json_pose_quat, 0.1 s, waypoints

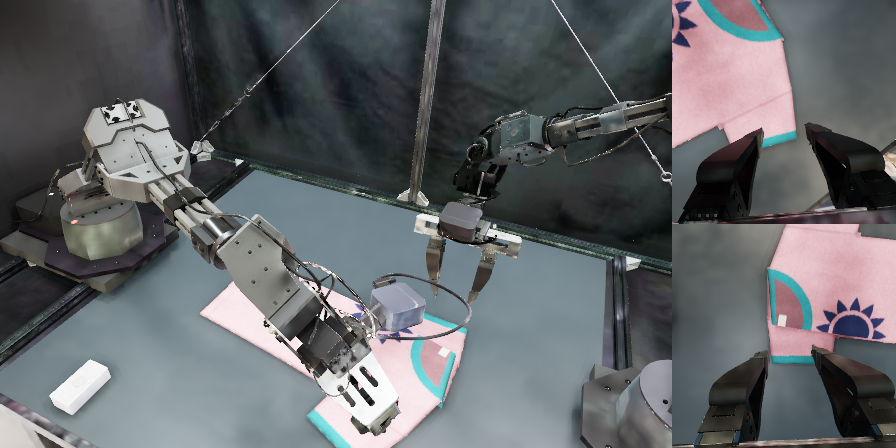R 82 -166 93, -45 -2 -89, 1 100 -3, 44. L -143 -117 73, 32 -29 -90, -53 -84 8, 44. Camera -472 -222 588, 74 34 -57, 43 -90 2
{"right": {"position": [0.082, -0.166, 0.093], "rotation": [0.234, -0.007, -0.972, 0.011], "gripper": 0.044}, "left": {"position": [-0.143, -0.117, 0.073], "rotation": [0.098, 0.939, -0.262, 0.199], "gripper": 0.044}}

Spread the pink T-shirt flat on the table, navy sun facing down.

{"right": {"position": [0.079, -0.170, 0.080], "rotation": [0.235, 0.007, -0.972, 0.020]}, "left": {"position": [-0.144, -0.124, 0.067], "rotation": [0.100, 0.942, -0.252, 0.200], "gripper": 0.045}}
